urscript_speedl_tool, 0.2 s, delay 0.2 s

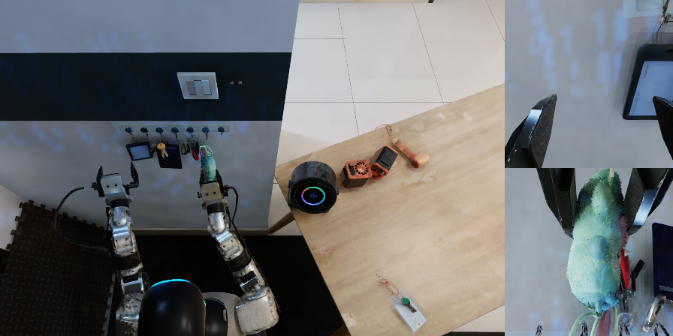R -133 912 445, -21 -7 98, -98 0 -21, 34. L -403 894 453, -22 -5 98, 97 12 22, 80. Camera 1121, -1 89 45, 100 1 0

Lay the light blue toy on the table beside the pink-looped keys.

speedl(in_tool([-0.023, -0.060, -0.012, 0.05, -0.04, -0.03]), a=5) # right
rq_move(255) # right
speedl(in_tool([0.000, 0.000, 0.000, 0.00, 0.00, 0.00]), a=5) # left
rq_move(0) # left
